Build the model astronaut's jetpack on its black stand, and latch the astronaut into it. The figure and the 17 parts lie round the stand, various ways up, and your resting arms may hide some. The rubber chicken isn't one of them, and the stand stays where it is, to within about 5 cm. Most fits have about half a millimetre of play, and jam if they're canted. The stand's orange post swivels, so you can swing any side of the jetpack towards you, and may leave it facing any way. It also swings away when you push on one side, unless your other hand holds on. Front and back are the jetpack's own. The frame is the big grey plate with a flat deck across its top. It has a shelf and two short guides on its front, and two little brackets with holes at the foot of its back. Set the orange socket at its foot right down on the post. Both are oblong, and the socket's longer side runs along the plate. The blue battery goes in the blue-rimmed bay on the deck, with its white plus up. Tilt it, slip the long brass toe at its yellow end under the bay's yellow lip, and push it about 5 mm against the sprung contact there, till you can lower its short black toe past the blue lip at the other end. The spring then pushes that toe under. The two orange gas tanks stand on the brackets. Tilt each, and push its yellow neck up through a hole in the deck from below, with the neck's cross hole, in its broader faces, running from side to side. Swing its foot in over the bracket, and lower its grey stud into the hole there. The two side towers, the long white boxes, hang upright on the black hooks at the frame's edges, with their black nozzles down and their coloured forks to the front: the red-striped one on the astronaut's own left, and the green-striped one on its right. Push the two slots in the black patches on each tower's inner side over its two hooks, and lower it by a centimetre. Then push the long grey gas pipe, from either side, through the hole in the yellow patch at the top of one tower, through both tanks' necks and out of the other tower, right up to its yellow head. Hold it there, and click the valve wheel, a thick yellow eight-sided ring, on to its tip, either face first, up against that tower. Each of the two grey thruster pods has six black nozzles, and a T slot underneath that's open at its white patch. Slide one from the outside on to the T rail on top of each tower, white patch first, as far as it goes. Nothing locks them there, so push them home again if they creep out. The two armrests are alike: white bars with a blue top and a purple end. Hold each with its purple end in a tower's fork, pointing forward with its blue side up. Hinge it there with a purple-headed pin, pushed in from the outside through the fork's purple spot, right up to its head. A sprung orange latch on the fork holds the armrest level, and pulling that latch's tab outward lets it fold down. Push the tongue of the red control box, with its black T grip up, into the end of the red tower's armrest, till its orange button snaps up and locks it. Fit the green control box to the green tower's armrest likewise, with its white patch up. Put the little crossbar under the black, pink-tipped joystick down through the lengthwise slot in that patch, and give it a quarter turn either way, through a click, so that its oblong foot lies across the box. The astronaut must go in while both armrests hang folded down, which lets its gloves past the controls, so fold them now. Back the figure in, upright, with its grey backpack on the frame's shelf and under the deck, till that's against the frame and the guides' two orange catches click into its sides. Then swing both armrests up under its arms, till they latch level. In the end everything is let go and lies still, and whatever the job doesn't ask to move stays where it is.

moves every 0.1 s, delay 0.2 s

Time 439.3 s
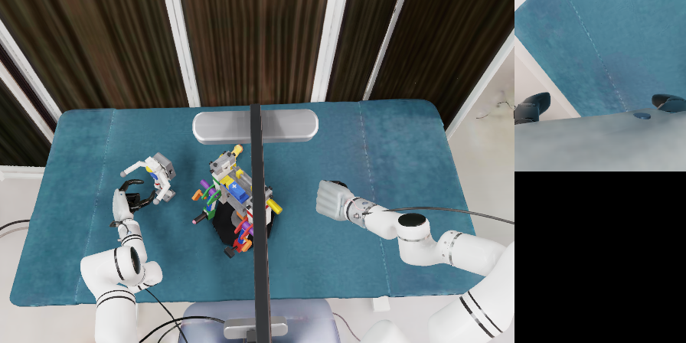C560 R557750363548586516418538543102e602654293 L416787397561525575422501563045e427715315

L503501500
L503501500
L502501500
hold
hold
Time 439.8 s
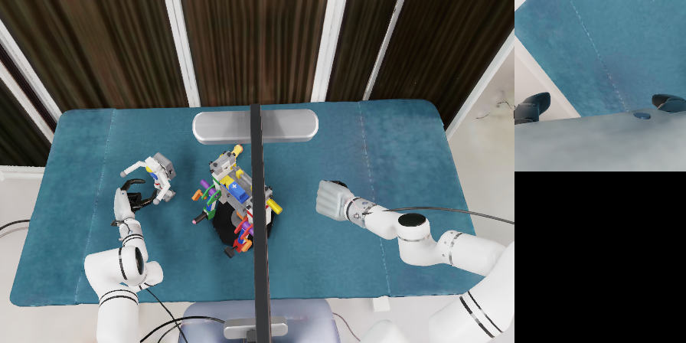C560 R557750363548586516418538543103e602654293 L417787397562525575423501563045e429716315

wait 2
L506497506501500501500
L511496511
L511495510
L508496508e518498504
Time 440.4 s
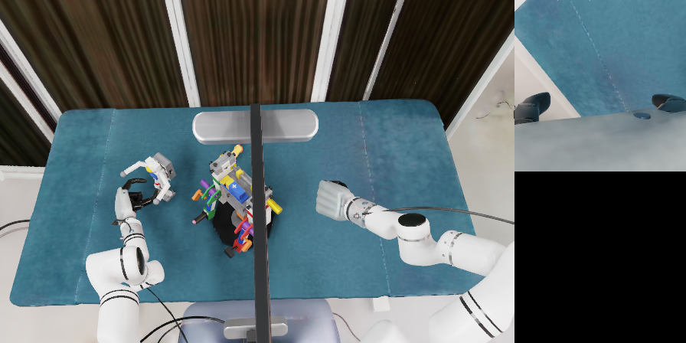C560 R557750363548586516418538543103e602654293 L418787399562526574423500564045e430716316

L506496507e520498503
L508497507
L504499504
L503499503
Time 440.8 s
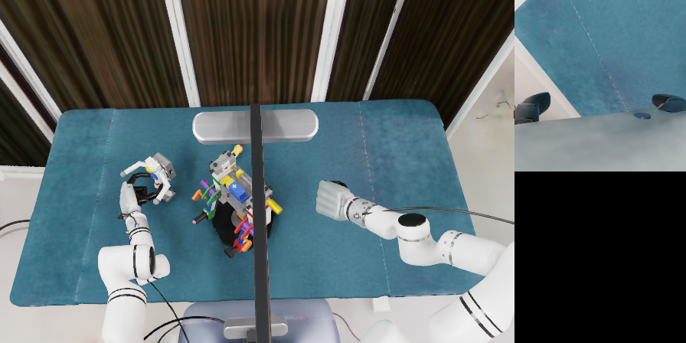C560 R557750363548586516418538543103e602654293 L421785402562525575423500564045e435715317

L504498504
L505497506e512499501
L505496506e513499501
L505498504
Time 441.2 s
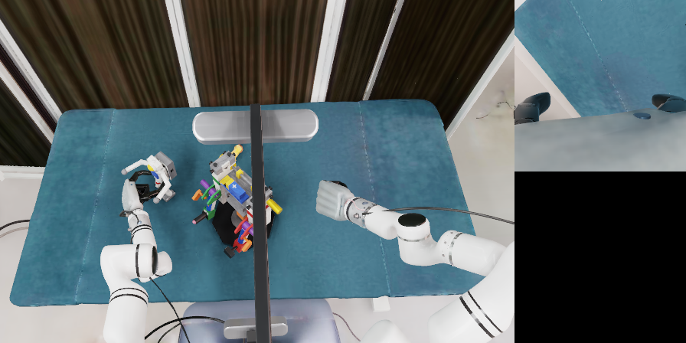C560 R557750363548586516418538543103e602654293 L422785404562526575423500564045e437715317

L502499501500501500460
L500500500500500500460
L500500500500500501462
L499500500500500500462
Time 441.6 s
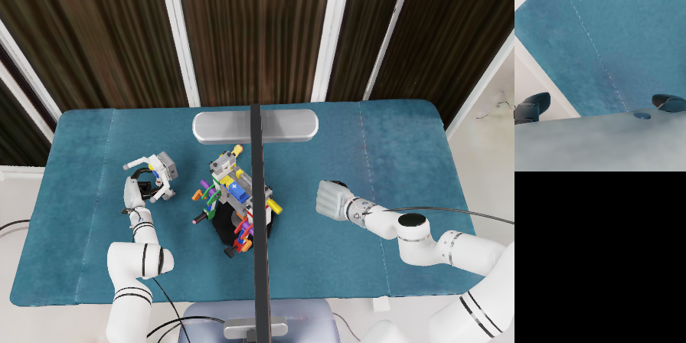C560 R557750363548586516418538543103e602654293 L424784405562525574423500564045e440714318

L499500500500500500462
hold
hold
hold
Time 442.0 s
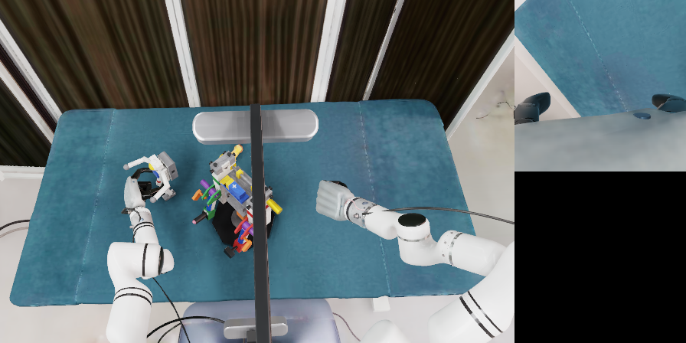C560 R557750363548586516418538543103e602654293 L424784405562526574424499564044e440714318

hold
L499489500
L499478500
L504464488503501499490
L509455475505503499490
L512467468504505499490e515479505
L513475471504507499490e515492501
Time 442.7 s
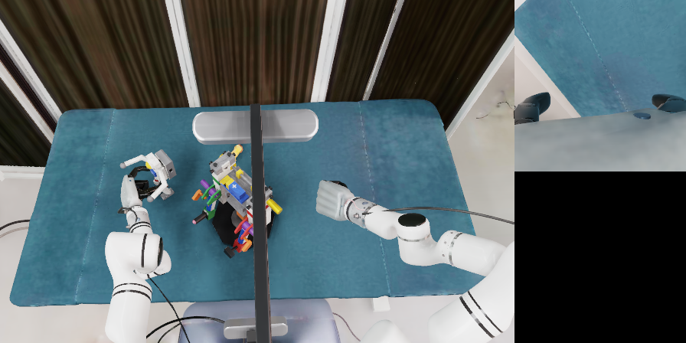C560 R557750363548586516418538543103e602654293 L424775401563525574424499565044e441706320

L515483470503508500490
L512490480502506500490
L513489482503505499490
L517484477504505499490e518505497
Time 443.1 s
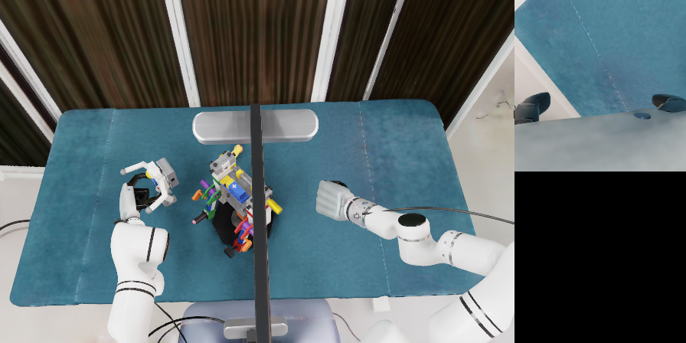C560 R557750363548586516418538543103e602654293 L429766389569520569430497571044e445702321

L520482472503506499490e523506496
L516488482502505500490
L516489484502503500490
L520485480503503499490
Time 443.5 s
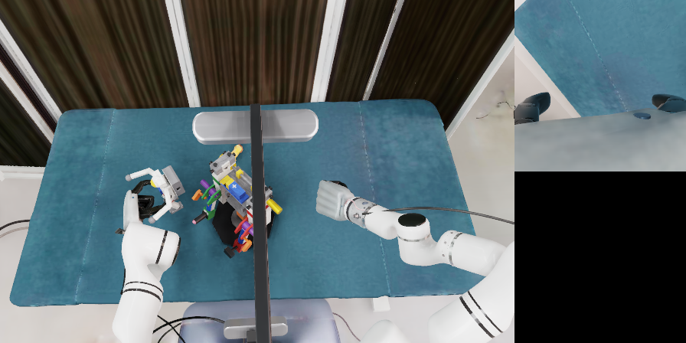C560 R557750363548586516418538543103e602654293 L435761380574516565434496575044e450703321

L526483476503504499490e521504495
L517489484502502499490e518504495
L521495485
L527496481
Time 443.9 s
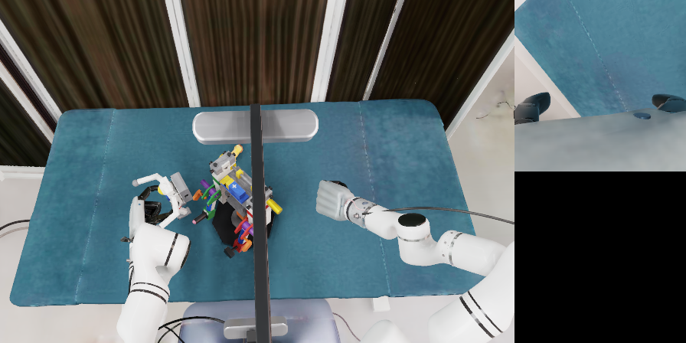C560 R557750363548586516418538543103e602654293 L442756373576514563437494577044e455704320

L534496478
L521497486
L520507490497499501490
L523517490495497502490
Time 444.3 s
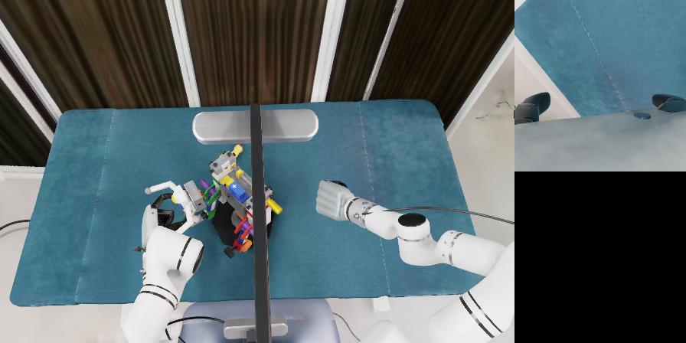C560 R557750363548586516418538543103e602654293 L452755366576514563437493578044e462705318

L530522488495497501490
L519513493497498500490e516502492
L517515498497498500490
L516520502497497502490
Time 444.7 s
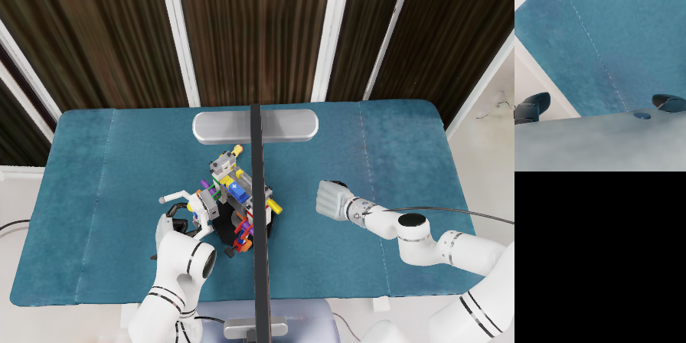C560 R557750363548586516418538543103e602654293 L460761363573520565435496576044e468705316

L519521501497497501490
L515515501498497501490
L512511501498498500490
L510507503
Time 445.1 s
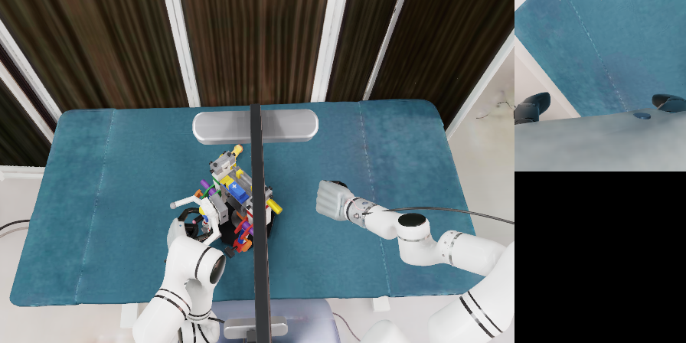C560 R557750363548586516418538543103e602654293 L466769363570526567432497573044e472706314

L509504504e495503502
L509503504501501498490e494504503
L506501505
L506501505
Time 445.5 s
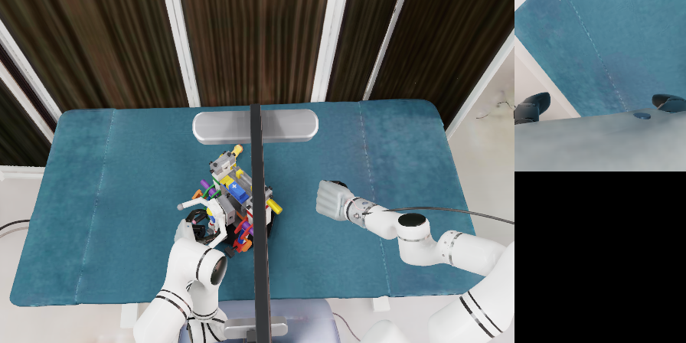C560 R557750363548586516418538543103e602654293 L470772364569528566431499572044e472706313

L507502504
L508502503500501499490
L506501502e494502502
L503500501e494502503
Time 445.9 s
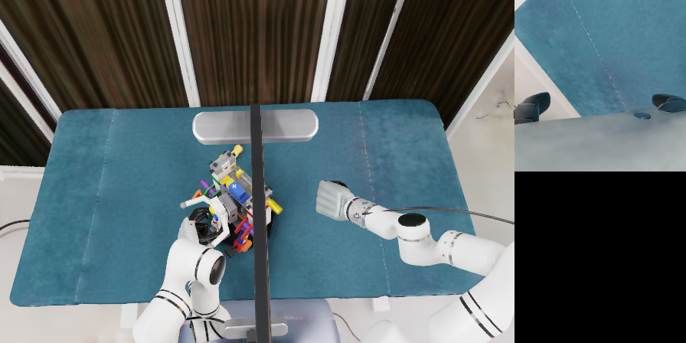C560 R557750363548586516418538543103e602654293 L471774366570527567431499573044e472707313

L500498501
L501497502
L501497502
L501497501
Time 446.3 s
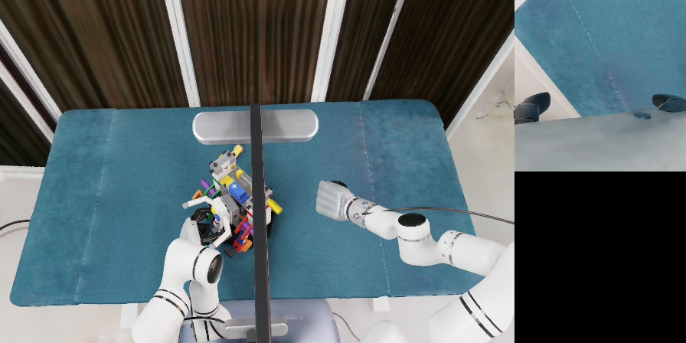C560 R557750363548586516418538543103e602654293 L472774366571527566432500573044e470708314

L501498501
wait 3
L490483496492500501490
L480467493484499503490
L476460496484495505490
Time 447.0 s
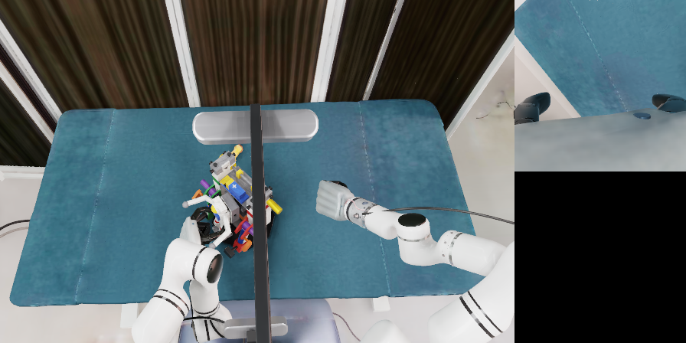C560 R557750363548586516418538543103e602654293 L472773366571528565432501573044e470704314

L478464497487492506490
L482471498487490505490
L485475499486489505490
L486475500484492502490
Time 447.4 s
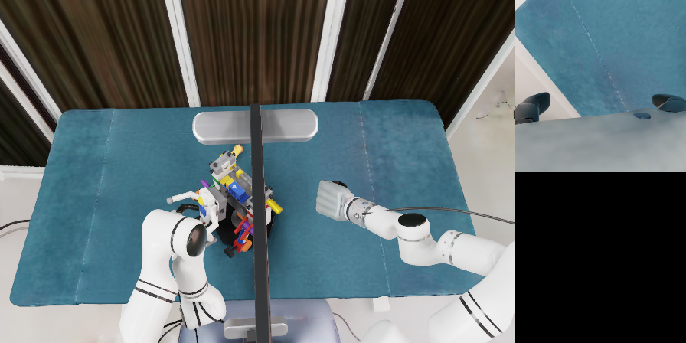C560 R557750363548586516418538543103e602654293 L463761363562548562426511566044e463677317

L485473501483495499490
L474465503485496496490
L467458505488496494490e438446457
L457456508494493496490e449460457
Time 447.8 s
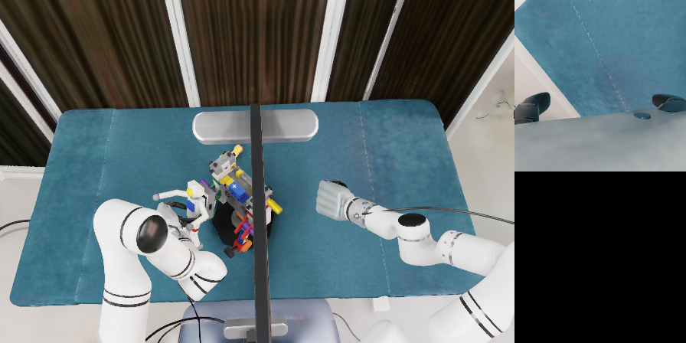C560 R557750363548586516418538543103e602654293 L456752362555566551420522556044e450653309

L454458511498490497490
L461468511501492499490
L465475511503492500490
L468482509503493501490
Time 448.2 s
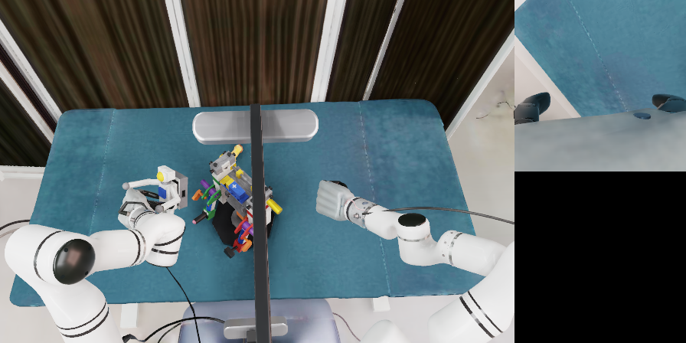C560 R557750363548586516418538543103e602654293 L440736363553569549417529548044e432638294

L477488507502494500490
L476491508504496501490
L472490512508497502490
L466490513509497504490
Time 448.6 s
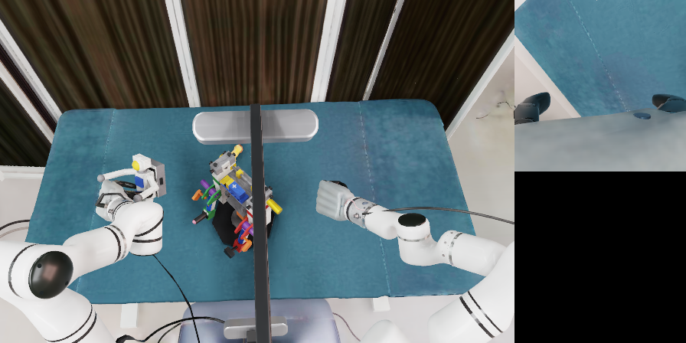C560 R557750363548586516418538543103e602654293 L429729367548568556413527542044e427636289

L478495507505498502490
L478498509507499503490
L473499514512500503490
L470502512510500505490
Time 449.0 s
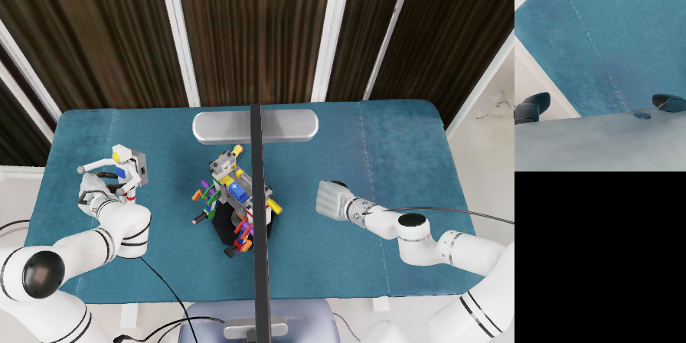C560 R557750363548586516418538543103e602654293 L418725372543562566411519541044e424637289

L473506511509502505490
L477506513510503505490
L479509509508502505490
L487508505505501503490
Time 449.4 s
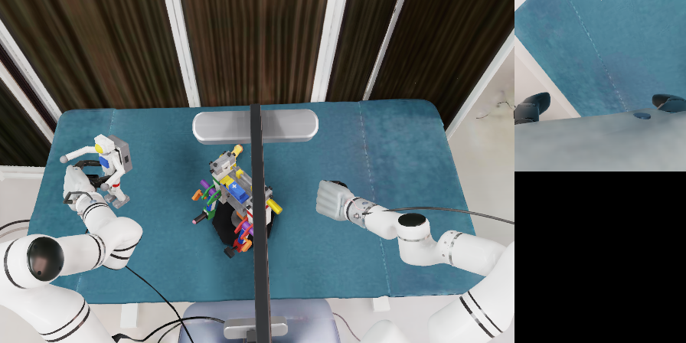C560 R557750363548586516418538543103e602654293 L408723378541550576411507544044e421641293

L490507505504502503490
L490506506505502503490
L489507505504502503490
L492507504503502502490
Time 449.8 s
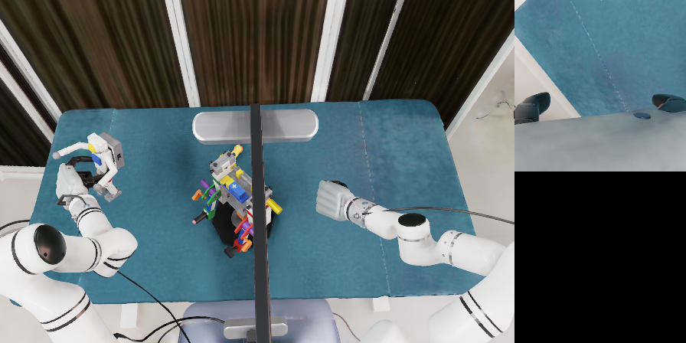C560 R557750363548586516418538543103e602654293 L403725381541544580412499547044e418647299

L493505504503501502490
L493505503503501502490
L493505503503501501490
L493505503503501501490
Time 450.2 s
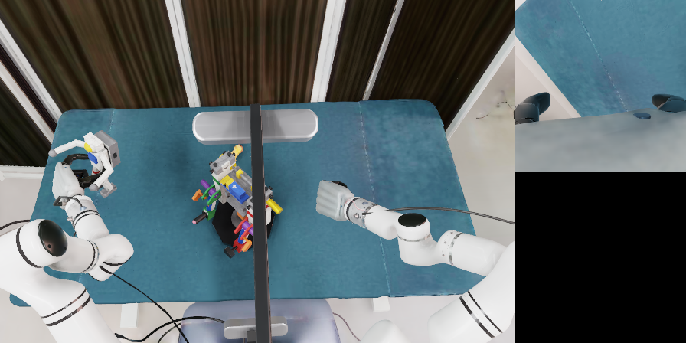C560 R557750363548586516418538543103e602654293 L400726383542541581413493549044e416652302

L495504502
L498504500
L499503500
L499502499
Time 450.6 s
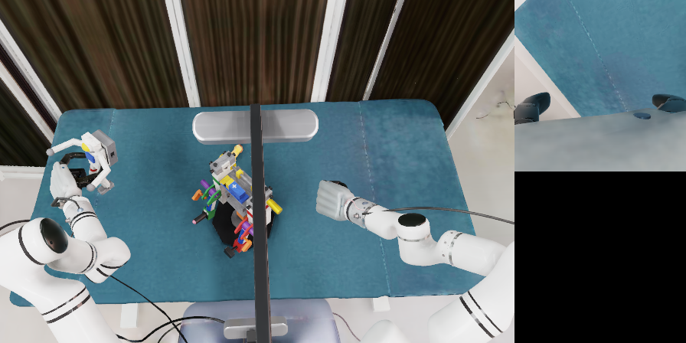C560 R557750363548586516418538543103e602654293 L398727384543538582413491549044e414655304

L499502499
L499502499
hold
hold
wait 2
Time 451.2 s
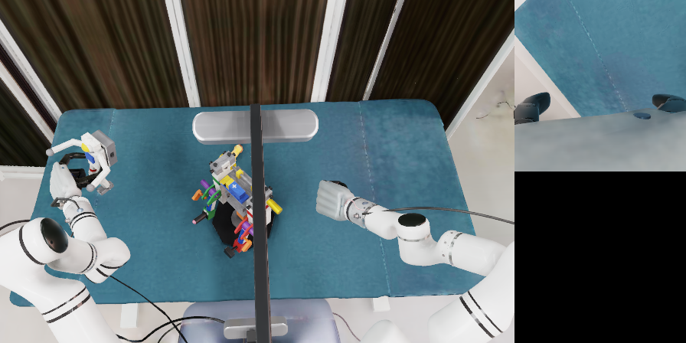C560 R557750363548586516418538543103e602654293 L398727384542538582413491549044e414656305

L512509495500502500490
L524517491500503500490
L531522489499504499490
L530521489501503499490
L529520488502502500490
L529522486502502500490e523532522
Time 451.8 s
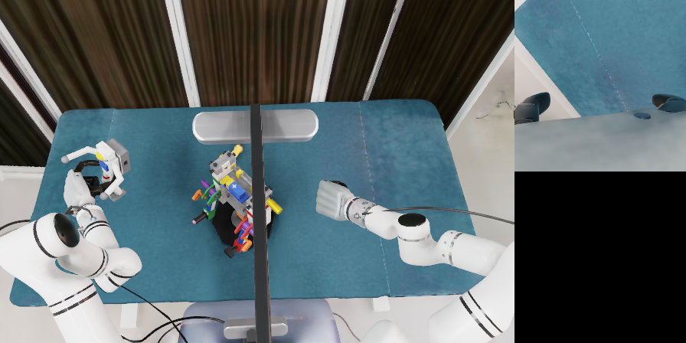C560 R557750363548586516418538543103e602654293 L406733381546537581415491552044e417662309

L529522486501503500490e525531520
L530523486500504501490
L529521487500504500490
L529522486499504499490
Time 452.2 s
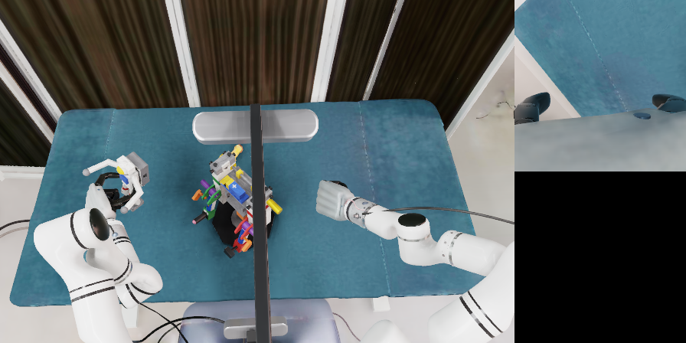C560 R557750363548586516418538543103e602654293 L417741376548535580417489555044e424674317

L528522486498504498490e524524508
L528521486498504498490e527521506
L529520487497505499490
L529520487496505498490
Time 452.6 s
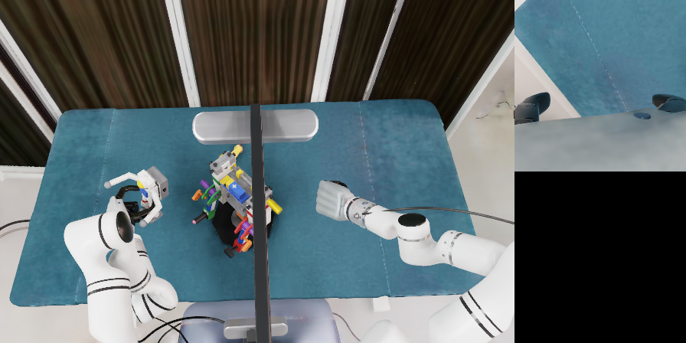C560 R557750363548586516418538543103e602654293 L429750371553535577420492559044e431685321

L529519487496505497490
L529519488498504497490e525518500
L530519489499504498490e529521499
L531520489499505499490
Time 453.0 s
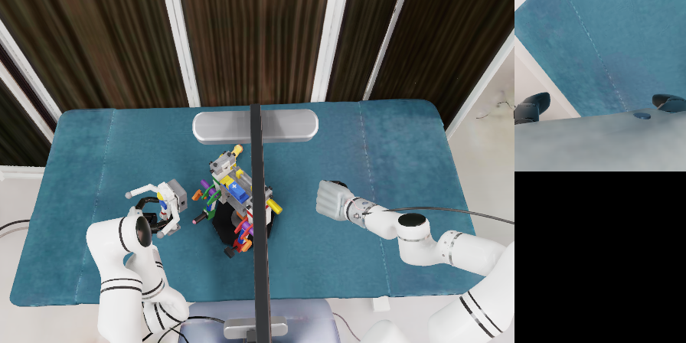C560 R557750363548586516418538543103e602654293 L440758366559536572423498564044e438692322

L531519490500504498490
L532519491500504497490
L532518493501504497490e529518492
L531515498502503497490e530513492
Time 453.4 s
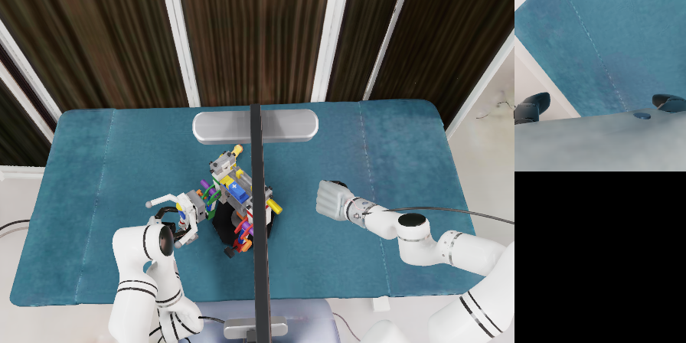C560 R557750363548586516418538543103e602654293 L452766363564535568427501568044e447701321

L530512501502504499490
L525509502502503498490
L519507502
L516505502501501499490
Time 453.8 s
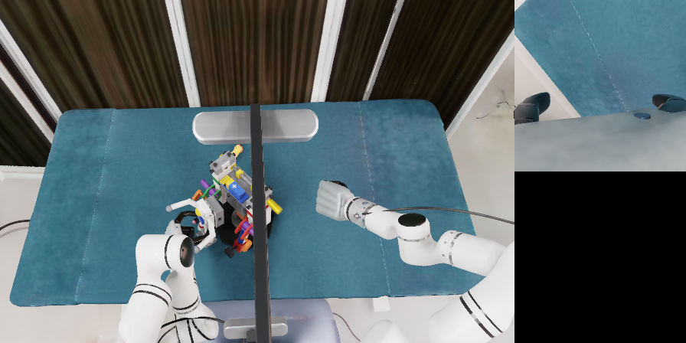C560 R557750363548586516418538543103e602654293 L463772362568531566430501571044e456707319

L513502504502501499490
L510501505
L508501504502501499490
L508500504e509500497
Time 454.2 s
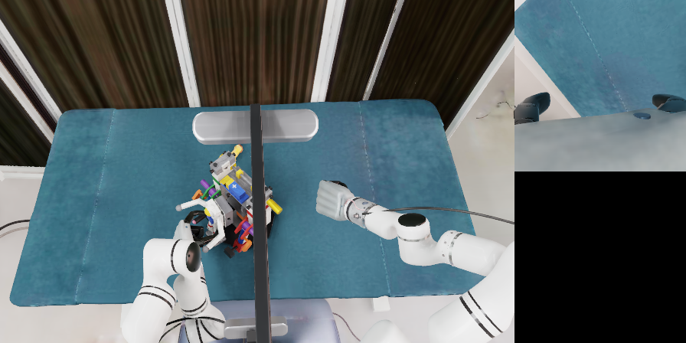C560 R557750363548586516418538543103e602654293 L469774364570529566431501573044e459709318

L507501504e509500497
L507500505502501500490
L506500504
L504500502
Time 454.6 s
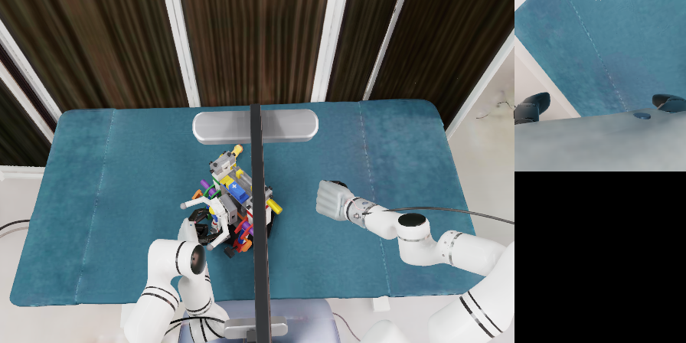C560 R557750363548586516418538543103e602654293 L471774366570527566432500573044e461709317

L502499501
hold
hold
hold
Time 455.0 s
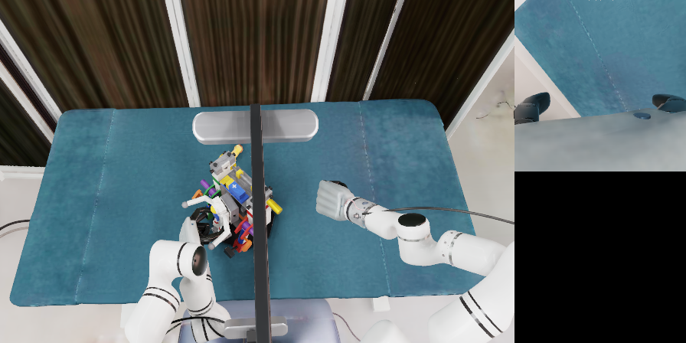C560 R557750363548586516418538543103e602654293 L472774366571527566432500573044e462710316

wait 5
L499500499500495498490
L499500499501490497490
L499500498501488497490
L499500498501488497490
L499500499500493498490
hold
